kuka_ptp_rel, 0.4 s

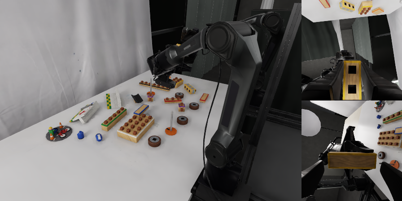R joints 14 86 -57 87 63 -33, 289 -29 309, 20 96 -22, 18 -25 -95, 100. L joints -14 93 -55 -93 63 -51, 298 9 267, 16 -96 -23, 98 13 15, 30. Camera -47 715 497, 50 -73 -47, -83 -56 0

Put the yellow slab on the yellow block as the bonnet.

R: PTP_REL {A1 2.51, A2 1.21, A3 -0.73, A4 1.27, A5 -2.26, A6 -0.44}
L: GRIP(0.0)
